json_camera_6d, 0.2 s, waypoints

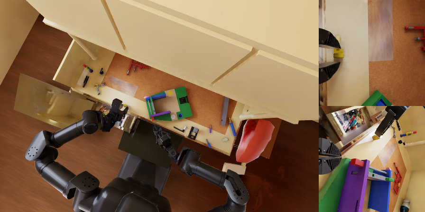R -26 142 1034, -49 -62 62, 84 -52 16, 0. L -243 10 1086, 20 -36 91, 91 41 -4, 26. Camera 1126, 0 -12 -99
{"right": {"position": [-0.026, 0.142, 1.034], "rotation": [-0.223, -0.594, -0.773, 0.842, -0.517, 0.155], "gripper": 0.000}, "left": {"position": [-0.243, 0.010, 1.086], "rotation": [0.366, -0.837, -0.407, 0.909, 0.415, -0.035], "gripper": 0.026}}

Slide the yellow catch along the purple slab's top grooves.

{"right": {"position": [-0.025, 0.142, 1.034], "rotation": [-0.224, -0.594, -0.773, 0.841, -0.518, 0.155], "gripper": 0.000}, "left": {"position": [-0.242, 0.009, 1.089], "rotation": [0.367, -0.835, -0.409, 0.908, 0.417, -0.036], "gripper": 0.026}}
